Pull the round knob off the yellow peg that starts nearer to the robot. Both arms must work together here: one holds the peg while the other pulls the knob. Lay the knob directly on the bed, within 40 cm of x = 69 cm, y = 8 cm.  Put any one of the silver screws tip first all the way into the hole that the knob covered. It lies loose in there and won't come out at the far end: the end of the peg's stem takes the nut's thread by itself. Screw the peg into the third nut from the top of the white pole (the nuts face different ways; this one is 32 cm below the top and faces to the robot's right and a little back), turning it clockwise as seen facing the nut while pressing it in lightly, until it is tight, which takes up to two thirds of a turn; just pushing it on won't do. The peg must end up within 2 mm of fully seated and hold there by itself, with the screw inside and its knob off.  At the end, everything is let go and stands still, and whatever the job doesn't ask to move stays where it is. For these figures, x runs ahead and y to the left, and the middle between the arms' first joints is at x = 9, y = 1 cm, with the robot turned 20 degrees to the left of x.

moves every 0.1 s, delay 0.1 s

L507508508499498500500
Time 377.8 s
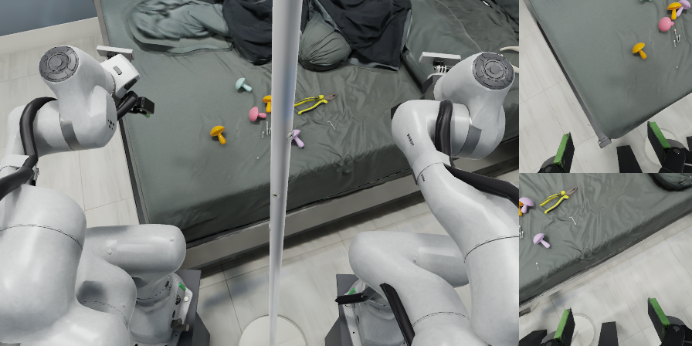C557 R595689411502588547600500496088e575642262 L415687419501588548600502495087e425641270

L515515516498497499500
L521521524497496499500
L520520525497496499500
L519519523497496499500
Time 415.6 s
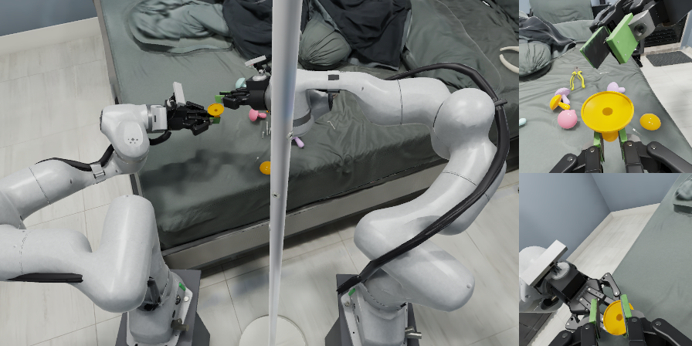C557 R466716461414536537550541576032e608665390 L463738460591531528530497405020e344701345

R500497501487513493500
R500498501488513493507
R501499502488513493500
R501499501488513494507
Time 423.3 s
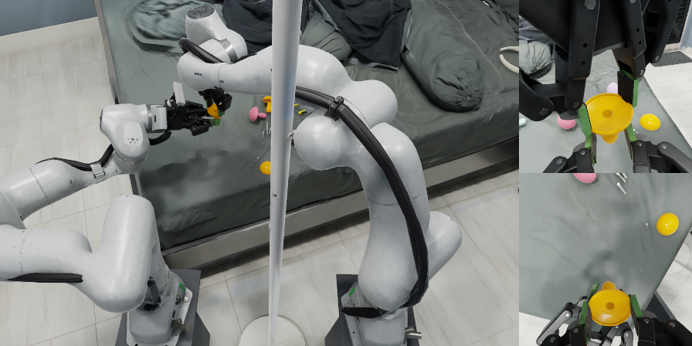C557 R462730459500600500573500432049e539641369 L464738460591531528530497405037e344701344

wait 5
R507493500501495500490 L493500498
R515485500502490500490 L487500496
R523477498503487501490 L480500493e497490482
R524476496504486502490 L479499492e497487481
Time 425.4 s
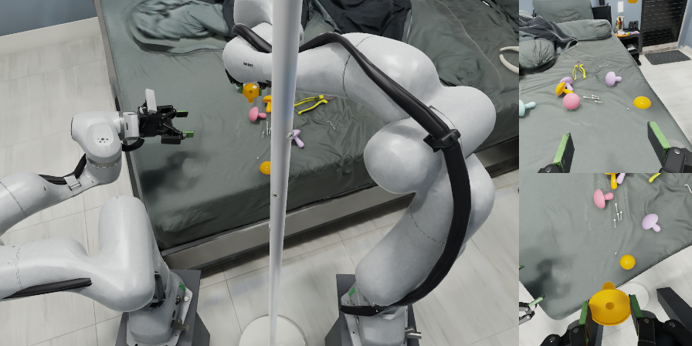C557 R493698448494598516600507494049e565618339 L444738454591531528530498405088e343693329

R519481484503489500490
R520480483504488501490
R519480482504488500490 Le501491503
R520480481504489500490 Le501489503
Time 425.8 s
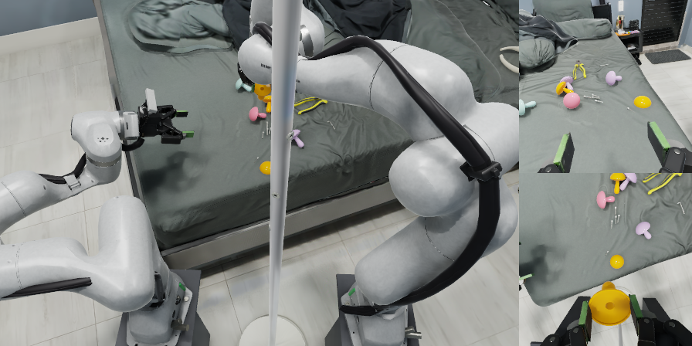C557 R501689441491597521599506513049e573616327 L444738454591530529531498405088e343692329

R519480480504488500490
R519481481504488500490
R519481479504488500490
R518480478504488499490
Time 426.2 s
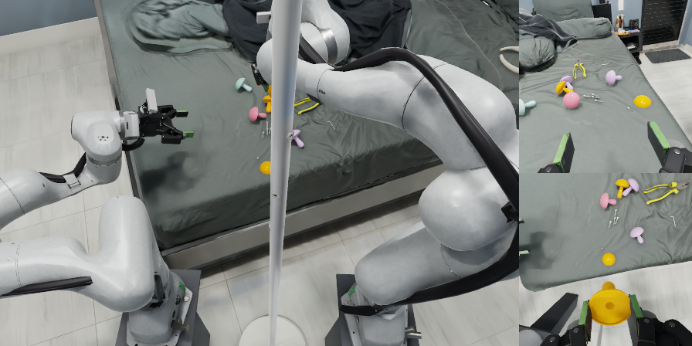C557 R509679433488596525595503531049e581617314 L444738454591531528531498405088e343690330

R517480478504488499490
R517480478504489500490
R517481478505489500490 Le501492502
R517481477505488499490 Le501492502
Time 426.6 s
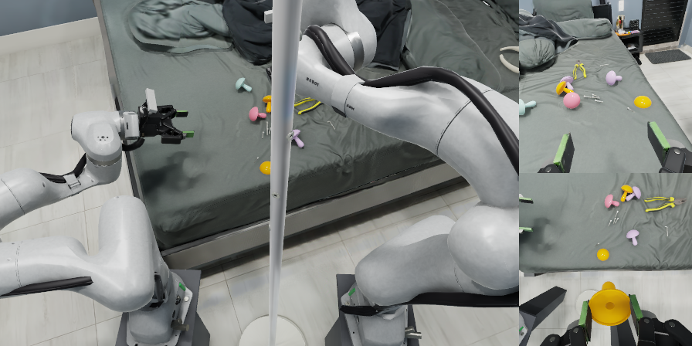C557 R517670424485594530588499547049e589620302 L444738454591530529531498405088e343689330

R516481476505488499490e527512478
R517480477505489499490e528514480
R516481476505489499490
R515482476505489498490
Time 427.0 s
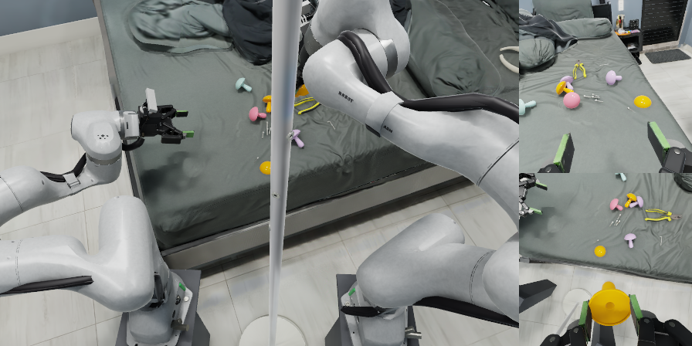C557 R523661414482592534579493561049e599625293 L444738454591531528531498405088e343688330

R514481476505488498490
R515481476505488498490
R515482476505489499490
R514482475506489498490
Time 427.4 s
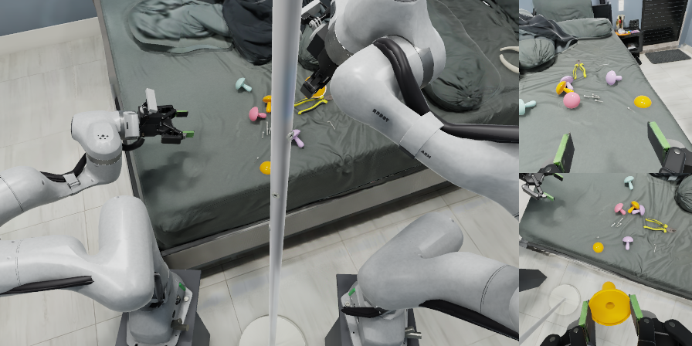C557 R529653404478590538567485573049e608632285 L444738454591531528531498405088e343688330

R513482475506489498490
R512482476506489498490 Le501494501
R511482475506489498490 Le501494502
R511482475506489498490
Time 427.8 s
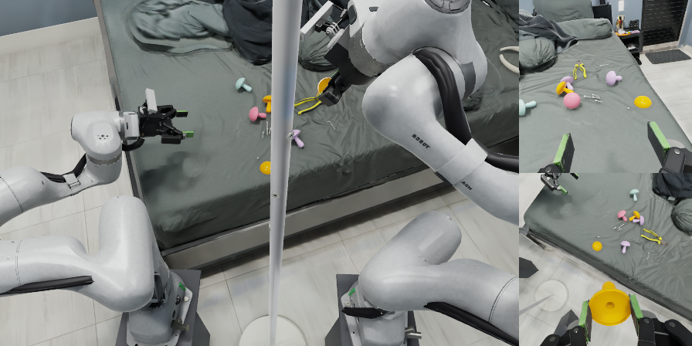C557 R535645394475587542553476581049e616641279 L444738454591531529531498405088e343688330

R510483475506490498490
R510483475506489498490
R509482474507488497490
R509483476506490498490
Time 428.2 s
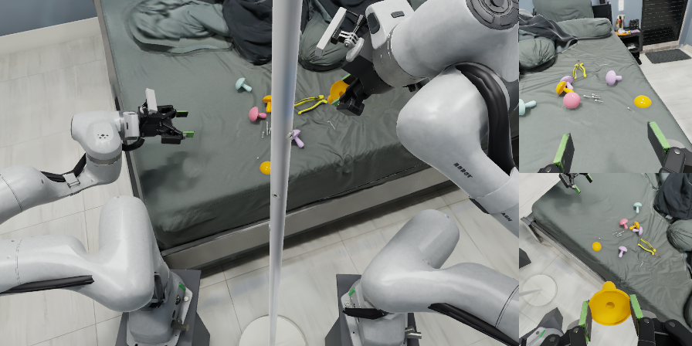C557 R539637383470584546537466586049e623648277 L444738454591531529531498405088e343687330

R509483475507490498490
R508483475508489497490
R507484476507491497490
R506484475507490497490
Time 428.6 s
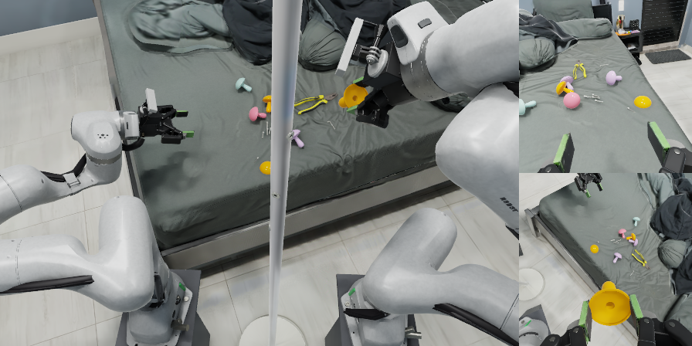C557 R542630372467580550523455586049e629655277 L444738454591531529531498405088e343687331

R505483475508488497490
R505485477507491498490
R506486476507491497490e508511501
R503484475509489496490
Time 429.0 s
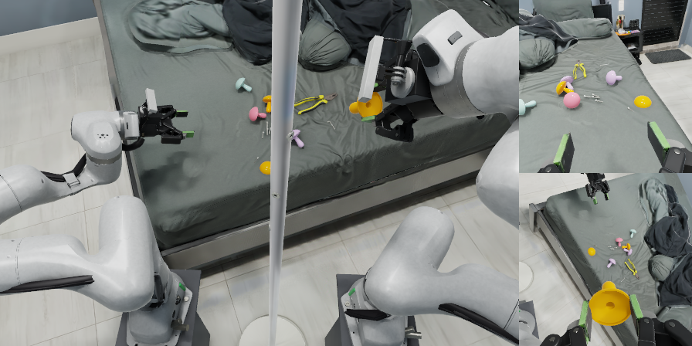C557 R544622361462575554505443582049e634661277 L444738454591531529531498405088e343686331

R503485478507491497490
R503486476507491497490
R500485475509488496490
R500487478508492498490
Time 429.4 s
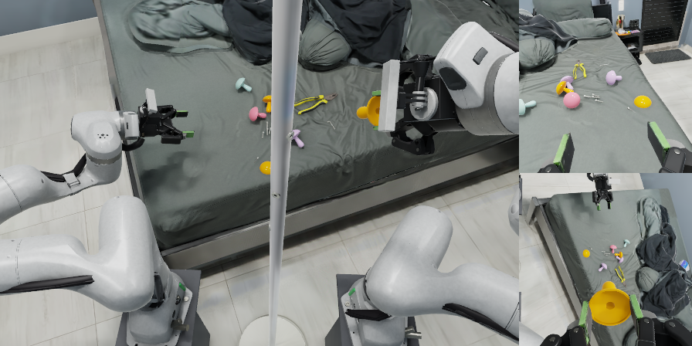C557 R545616352458571557491435575049e636663278 L444738454591531529531498405088e343686331

R503488478508492498490
R499485477510489496490
R498487480508492497490
R500490480508493497490
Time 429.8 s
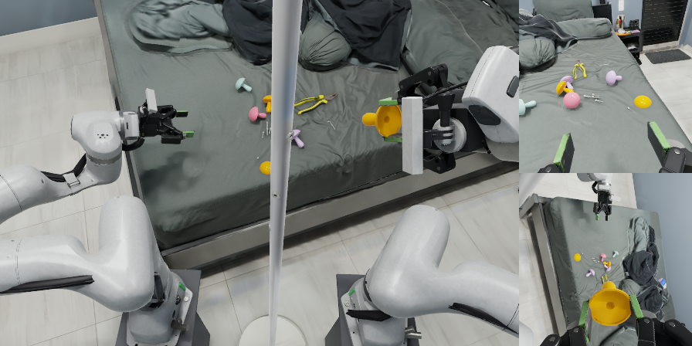C557 R545610342454565560480426565049e639665281 L444738454591531529531498405088e343686331

R497487478511490495490
R496482469514487495490
R496483471514488495490
R494486475514489495490
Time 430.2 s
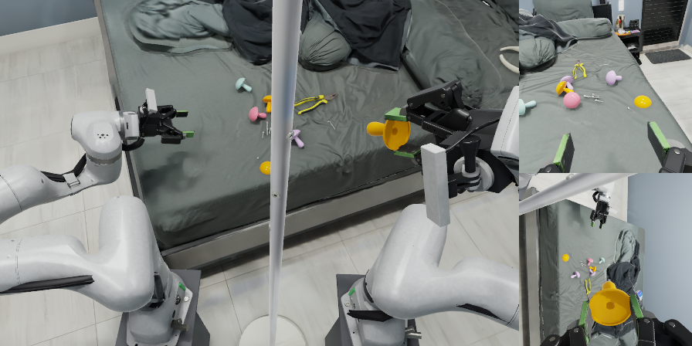C557 R544604332448558563464418545049e641666284 L444738454591531529531498405088e343686331

R492486475515489495490 Le501495501
R490486476515489495490 Le501495501
R490487478515490495490
R488488479515491495490
